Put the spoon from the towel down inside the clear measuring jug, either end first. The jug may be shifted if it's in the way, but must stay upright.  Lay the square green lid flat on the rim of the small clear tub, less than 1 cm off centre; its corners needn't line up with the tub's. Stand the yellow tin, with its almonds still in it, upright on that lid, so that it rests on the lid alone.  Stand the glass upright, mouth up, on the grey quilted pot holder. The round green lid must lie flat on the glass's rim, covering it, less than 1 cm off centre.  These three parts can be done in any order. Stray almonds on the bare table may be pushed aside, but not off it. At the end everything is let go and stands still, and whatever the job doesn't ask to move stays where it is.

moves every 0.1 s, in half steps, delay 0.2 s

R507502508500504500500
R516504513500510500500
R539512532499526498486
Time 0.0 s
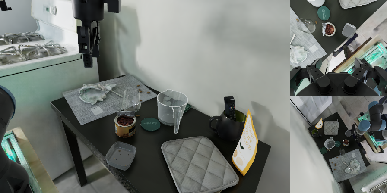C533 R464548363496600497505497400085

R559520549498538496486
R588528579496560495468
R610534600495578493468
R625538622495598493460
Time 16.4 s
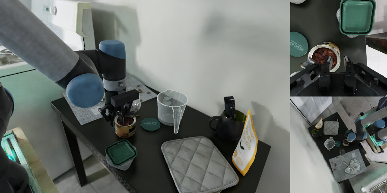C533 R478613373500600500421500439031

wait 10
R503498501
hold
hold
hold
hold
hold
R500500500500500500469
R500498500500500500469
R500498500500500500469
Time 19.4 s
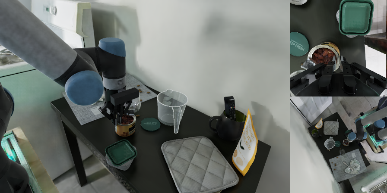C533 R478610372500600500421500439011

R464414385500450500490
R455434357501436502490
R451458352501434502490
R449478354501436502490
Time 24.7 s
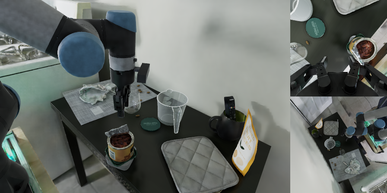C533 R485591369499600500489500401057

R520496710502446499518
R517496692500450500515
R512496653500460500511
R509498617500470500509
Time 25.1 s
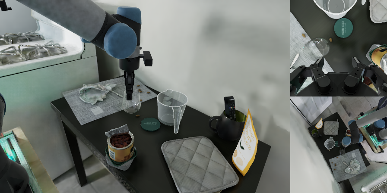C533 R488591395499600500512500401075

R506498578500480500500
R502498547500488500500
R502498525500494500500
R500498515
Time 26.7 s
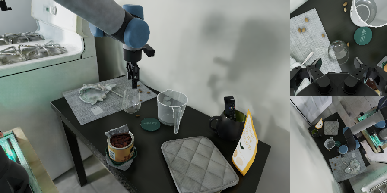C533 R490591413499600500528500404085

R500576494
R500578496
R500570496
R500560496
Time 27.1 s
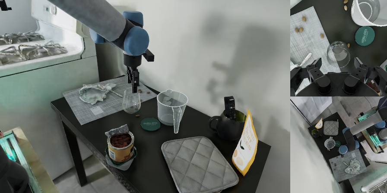C533 R490597413499600500528500404085

R498544496
R498528496
R498518496
R498510496
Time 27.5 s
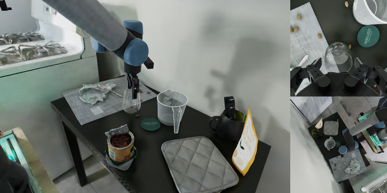C533 R490604413499600500528500404085

R498506496
R498504496
R500504496
R501502497
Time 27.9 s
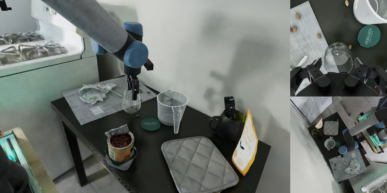C533 R490605412499600500528500404085

hold
hold
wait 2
R500498500499500498473
R500496500499500498473
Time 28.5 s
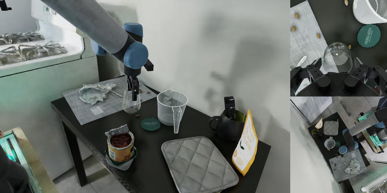C533 R490605412499600500528500404085

R500494500499500498473
R498492501
R498494501500500500484
R498494501500500500485
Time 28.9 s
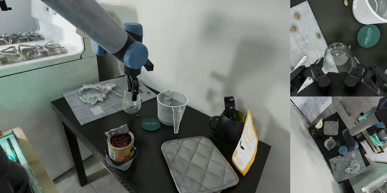C533 R490605412499600500527500404074

R498494501500500500485
R499494503
R501494502
R501494502
R501496502
R503496501
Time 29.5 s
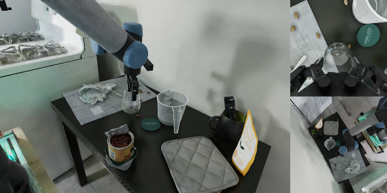C533 R490605412499600499527500404073

hold
hold
hold
hold
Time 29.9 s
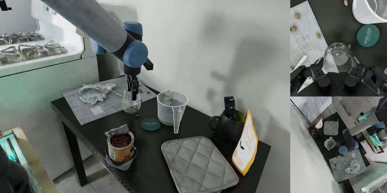C533 R490604412499600500527500404073

hold
R500490500
R500478500
R506452487
R512430471
R530424430
R544426391
R563436358
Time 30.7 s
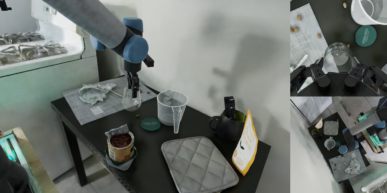C533 R490600411499600500528500404073

R573446334
R586460325
R593470320
R605480322
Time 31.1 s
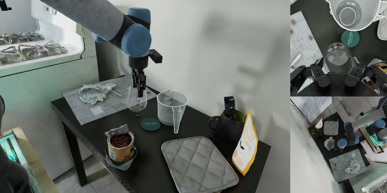C533 R498591396500600500528500404073

R612490325
R621498330
R630504335
R640508344
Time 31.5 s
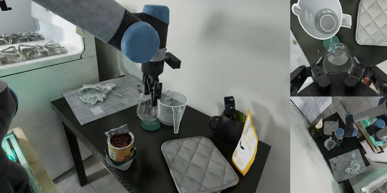C533 R511588375500600500528500404073

R648514349
R655522360
R660530368
R642548388
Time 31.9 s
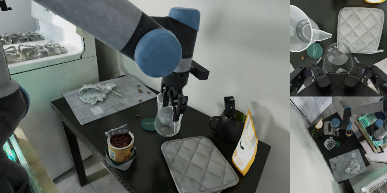C533 R527588357500600500528500404073

R624564407
R586566435
R554566458
R530554477
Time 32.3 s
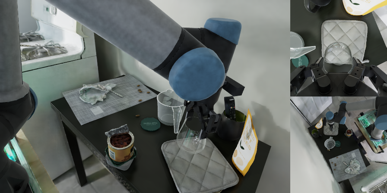C533 R545592343500600500528500404073

R514546488
R506532493
R502524495
R498518496
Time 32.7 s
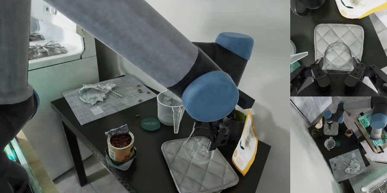C533 R550598340500600500528500404073

R497514497
R497512497
R497512497
R497512497
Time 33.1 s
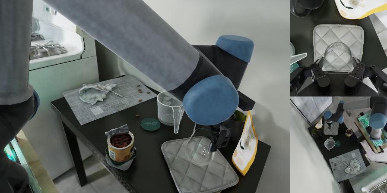C533 R550599340500600500528500404073

R497508497
R497506499
hold
hold
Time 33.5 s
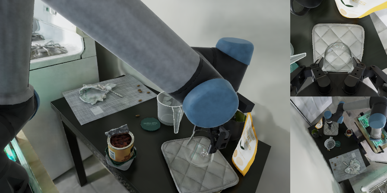C533 R550600339499600500527500404073

hold
hold
R500498500502500499514
R500498500502500499512
R500498500502500499512
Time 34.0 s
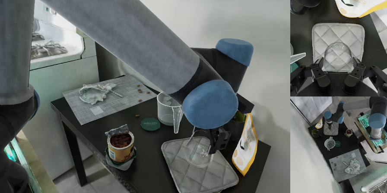C533 R550600339499600500527500404073

R501496502500500500512
R501484502499500498509
R501474502
R496446506
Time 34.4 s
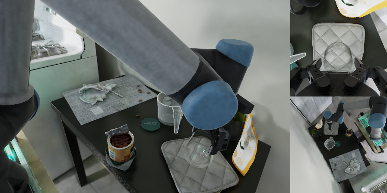C533 R550601339499600500527500404085

R492422512
R466424538
R441434563
R409466591
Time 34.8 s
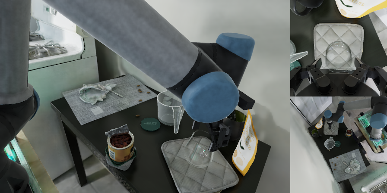C533 R549596340499600500527500404085

R386496613
R374530625
R367552630
R365572630
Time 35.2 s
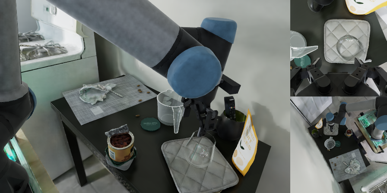C533 R540591349500600500527500404085

R366584628
R366592628
R367596625
R379592616
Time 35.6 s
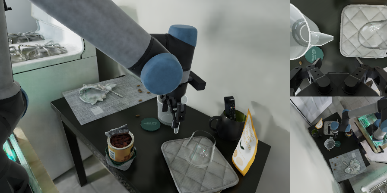C533 R524599364500600500527500404085

R389586605
R413568583
R432554562
R456536540
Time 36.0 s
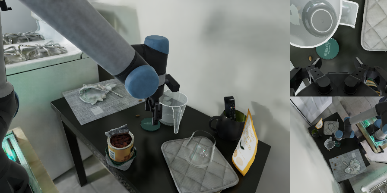C533 R510610379500600500527500404085

R473522524
R486512512
R491508506
R495506504
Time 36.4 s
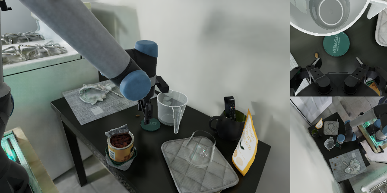C533 R504615384500600500527500404085

R496504502
R498504501
hold
hold
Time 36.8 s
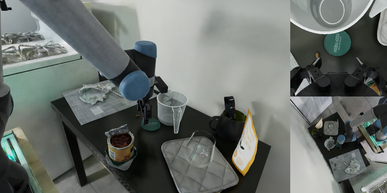C533 R503615385500600500527500404085

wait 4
R502510499502494499500
R501520497502486499500
R502544495501480502500
R501562493501474502500
R505572496501478502500
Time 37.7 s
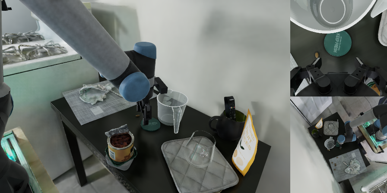C533 R503616385500600500530500404085

R508574499500484500500
R517558504500492500500
R523540508
R528524510
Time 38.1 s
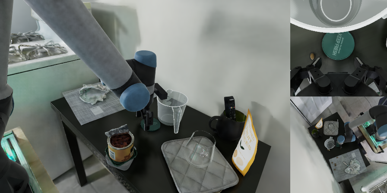C533 R503624384500600500538500408085

R532510511
R527504508
R520500507
R514500503
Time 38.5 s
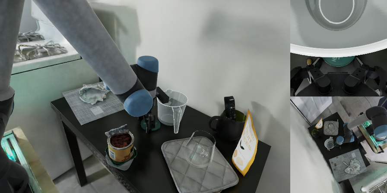C533 R506628385500600500539500408085

R509498501
R506498500
R504498500
R504498500
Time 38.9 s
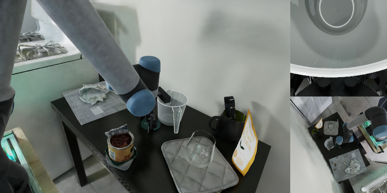C533 R507628386500600500539500408085

hold
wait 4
R498500501500498500488
R500500500500498500488
R500500500500500500488
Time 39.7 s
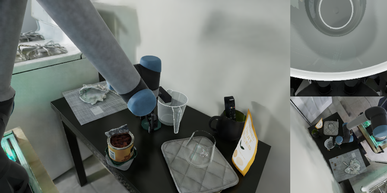C533 R508628386500600500539500408085

hold
R495494498500500500491
R495492498500500500491
R495492498500500500491
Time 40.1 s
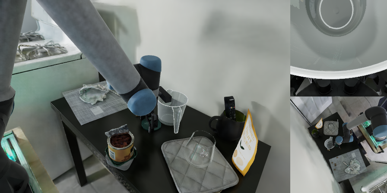C533 R508628386500600500540500408082

R496492500
R497494499
R497494499
R497496499
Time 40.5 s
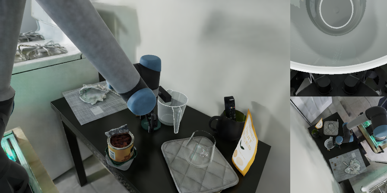C533 R508627386500600500540500408082

R498496501
R498496501
hold
hold
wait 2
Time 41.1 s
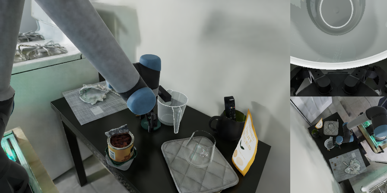C533 R507627386500600500540500408082

hold
R495490498
R490480496
R485448480
R482420466
R504396429
R528382398
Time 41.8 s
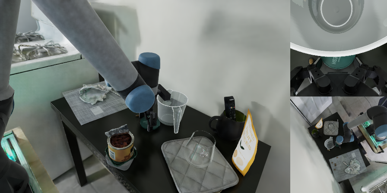C533 R506624385500600500540500408082

R551376371
R566372354
R577374344
R583376339
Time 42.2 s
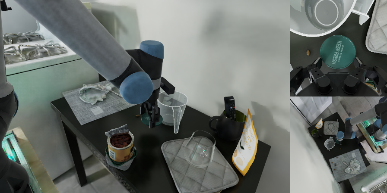C533 R508611375500600500540500408082

R589388330
R591398325
R588420333
R584440341
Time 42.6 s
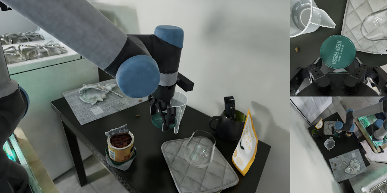C533 R518597356499600500540500408082

R568460371
R556476398
R537486431
R524494458
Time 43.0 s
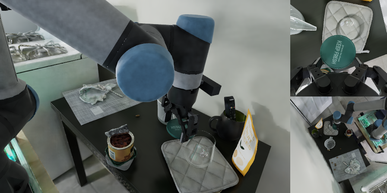C533 R527589338499600500540500408082

R514498477
R510500487
R508500493
R507502495
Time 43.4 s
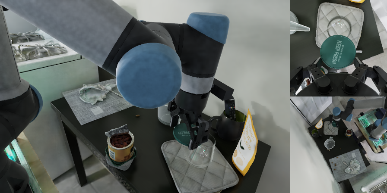C533 R530587331500600500540500408082

R504502498
hold
hold
hold
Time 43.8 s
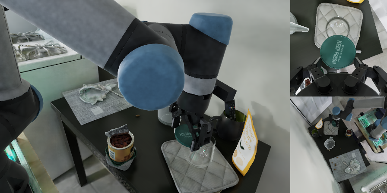C533 R531588331500600500540500408082

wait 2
R509500505
R517502510
R542510519
R568516529
R579528535
R584538537
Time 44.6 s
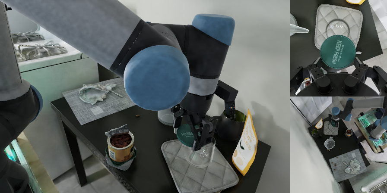C533 R533588331500600500539500408082

R563540528
R545540521
R524536512
R514530507
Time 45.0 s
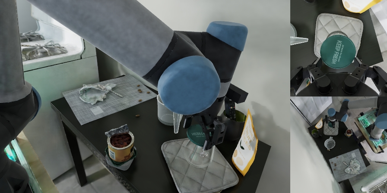C533 R542592335500600500539500408082

R506522504
R503514503
R501508502
R499506503
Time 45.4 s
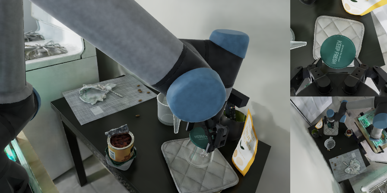C533 R545595336500600500539500408082

R498504501
R498504501
R498504501
R498502501
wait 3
R498500501500500500514
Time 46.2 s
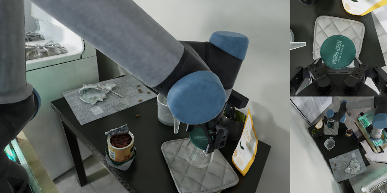C533 R545596336500600500539500408082

hold
hold
hold
R491494495
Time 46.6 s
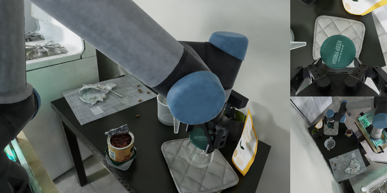C533 R545597336500600500540500408082

R481488490
R469462487
R457438485
R446438511503506501500
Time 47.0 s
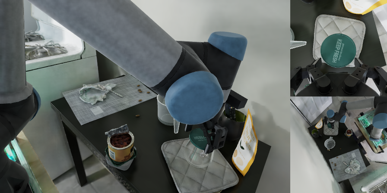C533 R543596336499600500540500408085

R435446537504512505500
R421472582504522509491
R409494617505528513491
R399512645506534515486
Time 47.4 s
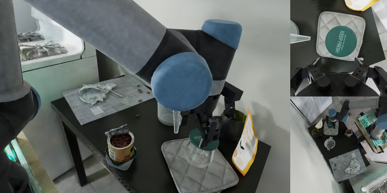C533 R538590337499600501538501407085

R391522663505536517486
R388528671505538517487
R386530676505538517489
R384532677503538518488
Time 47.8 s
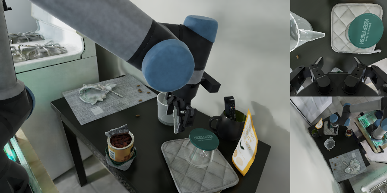C533 R526591353493600503525505403074

R384534677504538520489
R384536677502538521488
R384536677502538521489
R383536679500538522488
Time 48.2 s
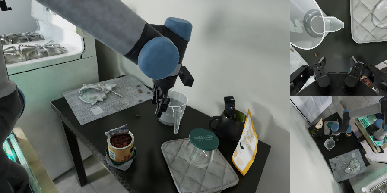C533 R513595375487599507509508401063

R385536678500538522489
R387536680500538522488
R387534680500538522489
R388534681498538522488
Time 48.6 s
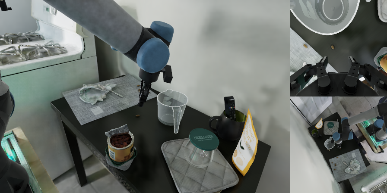C533 R498599396479597510493509401053

R388534681498538522489
R388534681496536521487
R390534681496536521489
R399532666496534521489
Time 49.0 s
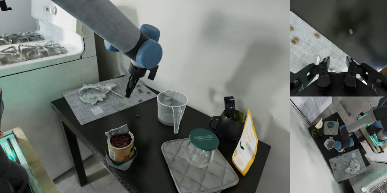C533 R484604417472595514477507403042

R407530654497530519491
R429522622497524514494
R445516594498518512495
R467510561499512507500
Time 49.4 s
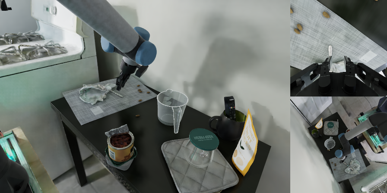C533 R472608437466593516463502407031

R481506538500508504500
R491502521
R498500512
R501498508
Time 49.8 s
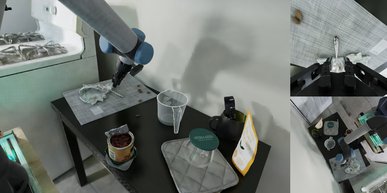C533 R466609446463591517457500410028

R504498505
R504498505
R503500503
hold
